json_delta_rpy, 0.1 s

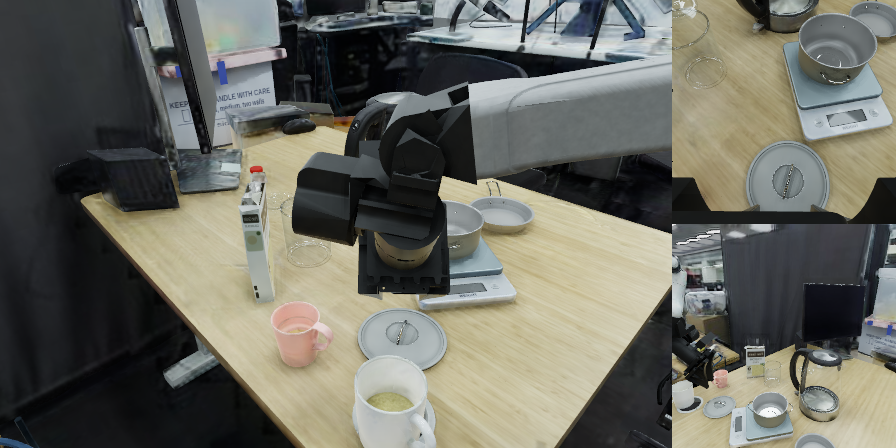R 470 211 108, 47 -54 -70, -74 -67 2, 43. Camera 207 536 443, 66 -57 -50, -67 -74 -4

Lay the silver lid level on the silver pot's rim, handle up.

{"arm": {"position": {"x": 0.5, "y": -0.7, "z": -5.0}, "rotation": {"roll": -0.1, "pitch": 0.0, "yaw": 0.0}, "grip": 0.60}}
